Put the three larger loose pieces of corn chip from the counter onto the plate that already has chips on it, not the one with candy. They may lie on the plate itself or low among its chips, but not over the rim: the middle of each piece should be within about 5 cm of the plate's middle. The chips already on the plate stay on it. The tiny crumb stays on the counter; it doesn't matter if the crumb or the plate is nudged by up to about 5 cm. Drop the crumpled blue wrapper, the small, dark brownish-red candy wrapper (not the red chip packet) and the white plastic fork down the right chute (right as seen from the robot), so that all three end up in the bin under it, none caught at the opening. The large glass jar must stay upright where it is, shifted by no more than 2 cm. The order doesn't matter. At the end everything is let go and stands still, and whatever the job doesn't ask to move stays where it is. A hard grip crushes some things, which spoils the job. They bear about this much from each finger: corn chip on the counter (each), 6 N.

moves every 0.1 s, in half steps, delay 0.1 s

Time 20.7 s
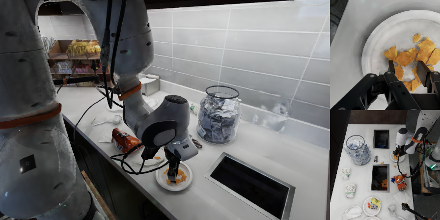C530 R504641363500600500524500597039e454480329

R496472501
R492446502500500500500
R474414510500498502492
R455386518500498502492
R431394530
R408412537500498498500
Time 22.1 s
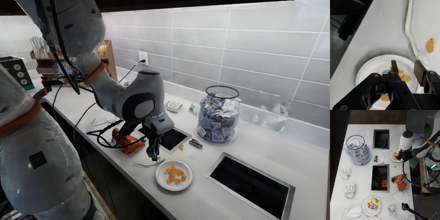C530 R485625374501600499519501598031e431476315

R459502507503504503500
R459504507
R461504509
R463506508
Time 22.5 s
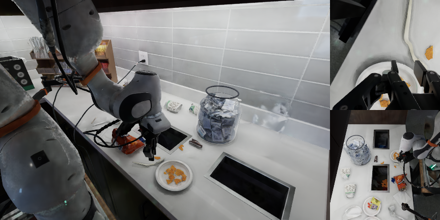C530 R482626375500600499518501598031e430476315

R465508510
R467508507
R473506506
R476504503
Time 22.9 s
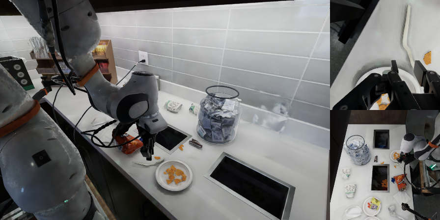C530 R479626376501600499518501598031e430476315

R480504502
R480504502
R480504502
R480504502
R484502502
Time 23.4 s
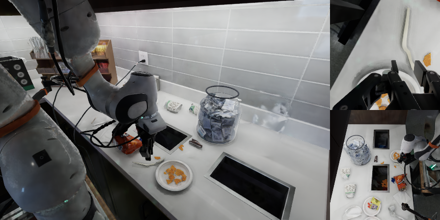C530 R478627376500600500519500598031e430476315

R490500500
R496498499
hold
hold
